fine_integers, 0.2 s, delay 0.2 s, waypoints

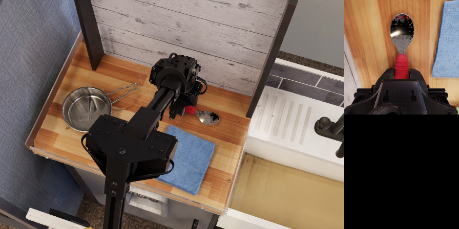R 371 9 14, 0 1 -100, -100 8 0, 22. Camera 10 -98 873, 36 12 -92, 33 -94 0
37075,855,1410,-21236,23102,105,2227

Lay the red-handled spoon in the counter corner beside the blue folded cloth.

37029,-2693,2301,-22346,22127,317,0
